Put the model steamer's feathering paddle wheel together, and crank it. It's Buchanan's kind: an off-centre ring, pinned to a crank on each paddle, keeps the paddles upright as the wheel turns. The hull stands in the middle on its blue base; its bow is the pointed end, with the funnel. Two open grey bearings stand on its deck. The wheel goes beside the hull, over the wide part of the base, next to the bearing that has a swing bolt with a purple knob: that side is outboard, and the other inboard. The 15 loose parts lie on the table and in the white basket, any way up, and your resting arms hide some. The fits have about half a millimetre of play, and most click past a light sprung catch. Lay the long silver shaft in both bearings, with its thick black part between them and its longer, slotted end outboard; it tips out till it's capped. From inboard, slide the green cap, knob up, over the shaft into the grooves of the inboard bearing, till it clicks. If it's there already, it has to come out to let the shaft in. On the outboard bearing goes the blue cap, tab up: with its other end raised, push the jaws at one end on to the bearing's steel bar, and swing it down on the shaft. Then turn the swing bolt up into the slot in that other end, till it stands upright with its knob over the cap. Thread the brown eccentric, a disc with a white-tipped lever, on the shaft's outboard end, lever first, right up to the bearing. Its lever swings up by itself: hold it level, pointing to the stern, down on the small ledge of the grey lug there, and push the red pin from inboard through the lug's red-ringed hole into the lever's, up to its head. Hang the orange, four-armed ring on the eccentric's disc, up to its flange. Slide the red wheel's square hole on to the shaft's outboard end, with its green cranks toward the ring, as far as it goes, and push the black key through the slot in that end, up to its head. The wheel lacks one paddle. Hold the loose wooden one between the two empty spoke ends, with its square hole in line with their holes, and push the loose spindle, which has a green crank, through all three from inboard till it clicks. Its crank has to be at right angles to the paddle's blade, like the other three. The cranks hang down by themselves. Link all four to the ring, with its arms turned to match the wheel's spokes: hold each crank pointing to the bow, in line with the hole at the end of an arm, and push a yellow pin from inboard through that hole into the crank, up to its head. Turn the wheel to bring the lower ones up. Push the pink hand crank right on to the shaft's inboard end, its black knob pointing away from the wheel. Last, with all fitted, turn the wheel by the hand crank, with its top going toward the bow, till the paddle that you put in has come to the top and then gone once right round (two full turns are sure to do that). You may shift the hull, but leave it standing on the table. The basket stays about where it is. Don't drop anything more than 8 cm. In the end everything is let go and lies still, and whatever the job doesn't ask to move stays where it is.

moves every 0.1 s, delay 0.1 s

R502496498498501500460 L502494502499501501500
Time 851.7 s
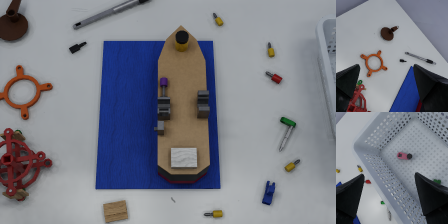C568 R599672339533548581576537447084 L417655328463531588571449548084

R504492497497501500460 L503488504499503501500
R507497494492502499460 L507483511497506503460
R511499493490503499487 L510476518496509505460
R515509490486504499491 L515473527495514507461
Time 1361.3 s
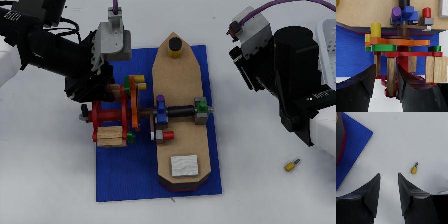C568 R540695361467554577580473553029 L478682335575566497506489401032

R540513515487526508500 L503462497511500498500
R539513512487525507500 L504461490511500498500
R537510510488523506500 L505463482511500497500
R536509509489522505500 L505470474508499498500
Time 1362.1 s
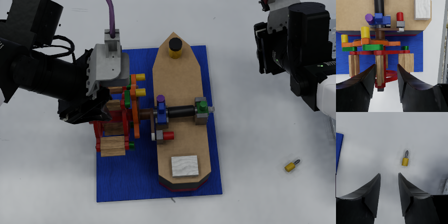C568 R552702369481566573596495529029 L479674320574567499504494400032

R528503503494515501500 L506490500506498497500
R529504506494516501500 L506491503506498497500
R529504507495516501500 L506491504506498497500
R527507506496514500500 L506487507507498497500
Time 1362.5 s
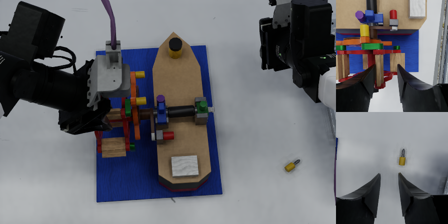C568 R554703370484569571597499523029 L479676318574567499505493400032

R524508504496512499500 L505485509507498497500
R522508504497511498500 L505484509507498497500
R521507505498510498500 L505483509507499497500
R521505506499509497500 L505483509507499497500
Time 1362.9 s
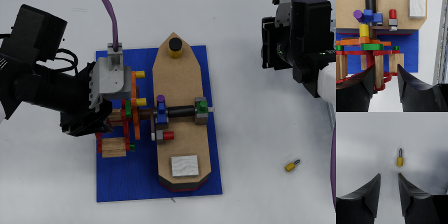C568 R555706371485571569598502519029 L479676318574568499506492400032

R521505506500508497500 L505483509507499497500
R521502507501508497500 L505483509507499497500
R521499507502508497500 L505483509507499496500
R521496507503508498500 L504483509507499496500
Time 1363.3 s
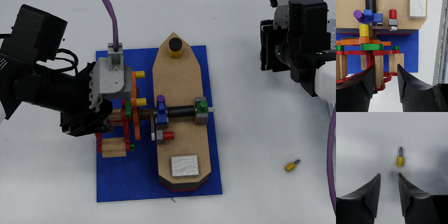C568 R555709371486573567598502519029 L479676318574568499506492400032

R521495507503508498500 L505483509507499496500
R521495507503508498500 L505483508507499497500
R520496506502508497500 L506483508507499497500
R520496505502508497500 L505483508507499496500
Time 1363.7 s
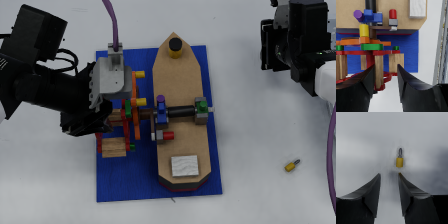C568 R555709371486572568598502518029 L479676318574568499506492400032

R520496505502508497500 L505483509507499496500
R520496505502508497500 L505483509507499496500
R520496505502508498500 L506482508507500496500
R520496505502508498500 L506482508507500496500
R518496505502507498500 L505482508507500496500
R515496504502506498500 L506482508507500496500
R513496504501505498500 L506482508507500496500
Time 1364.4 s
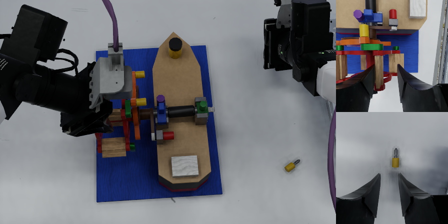C568 R557709372488572568599501516029 L479677318574568499506492400032

R513496503501505498500 L506482508507500496500
R513496503501505498500 L506482508507500496500
R513496503501505498500 L506482508507500496500
R513496503502505498500 L505483508507500497500
R512496503502505498500 L505484508507499497500
R511496503501504499500 L504486507505499497500
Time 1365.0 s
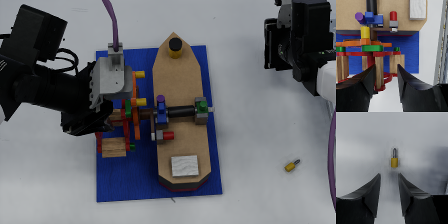C568 R558709372490572569599500515029 L480675318574567501506495400032

R509496503501504499500 L503489507504499498500
R509496503501504499500 L502491507503500498500
R509496503501503499500 L502492506503500499500
R508496503501503499500 L502492506503500499500
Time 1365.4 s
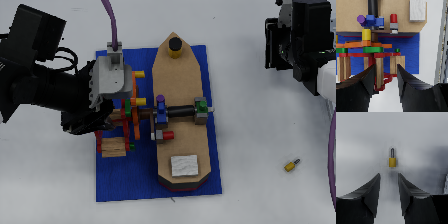C568 R558709372490572569599500514029 L480674319575566502506496400032

R508496503501503500500 L502492506503500499500
R508496503501503500500 L502492506503500499500
R508496502501503500500 L502492506503500499500
R508496502501503499500 L501493506503500499500
R507496502501503499500 L501496504
R507496502501503500500 L500499503
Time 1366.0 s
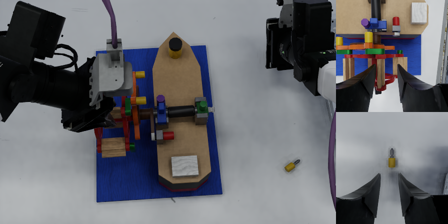C568 R558709372490572569599500514029 L480672320575566503506498400032

R507496502501503499500 L500500502
R507496502501503499500 L500500502
R507496502501503499500
R507496502501503499500 L500500502
R507496502 L500500502
R506496502
R505496502
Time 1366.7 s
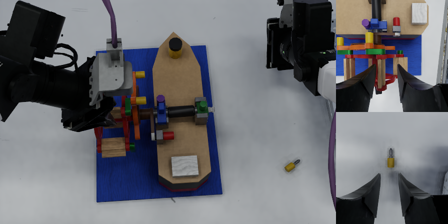C568 R559709372492572569599499513029 L481672320576565503506498400032

R503497502
R502497501
R501497501
R501497501
R500502502 L498504505
R498507503 L495507510
R498511505 L495509515
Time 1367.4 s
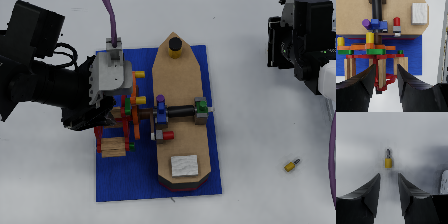C568 R560709373493572569599499512029 L481672320576565504506498400032

R498515506 L495511519
R497516507 L496508520
R497514507 L498505520
R497512508502500501500 L498502520
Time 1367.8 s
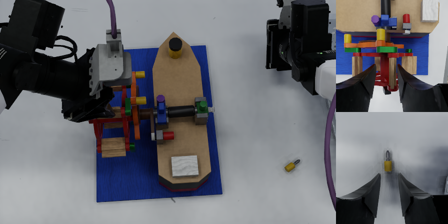C568 R560713373493573568599499511029 L479675325575566504507498400032

R497511509 L497503519
R497507507 L497506517
R497505505 L496508516
R498501504 L496510515
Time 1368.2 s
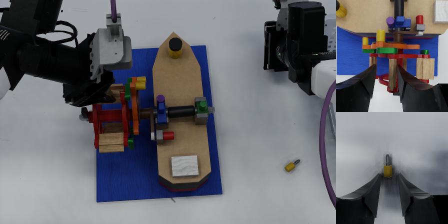C568 R560716375493572569599499511029 L479675333575566506508500400032

R498501503 L496512514
R498501502 L497514513
R498501502 L497515512
R498502501 L497512509
